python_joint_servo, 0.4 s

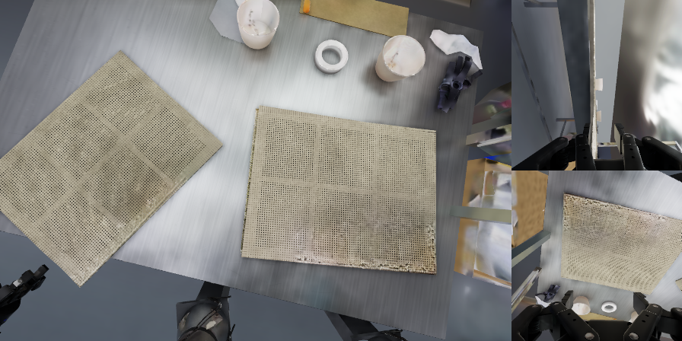R joints 44 -127 110 -95 -71 -41, 372 -228 423, 47 13 -87, -29 96 -2, 88. L joints 164 -29 69 -40 -147 -90, 77 808 20, 85 -52 1, -1 0 100, 38. Camera 435 231 686, 12 -2 -99, 20 -98 4
right.servo_j([0.776, -2.224, 1.924, -1.660, -1.231, -0.717])
right.gripper.move(0.088)
left.servo_j([2.866, -0.506, 1.205, -0.696, -2.563, -1.567])
left.gripper.move(0.038)

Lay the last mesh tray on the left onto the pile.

left.servo_j([2.831, -0.528, 1.294, -0.764, -2.609, -1.569])
left.gripper.move(0.031)
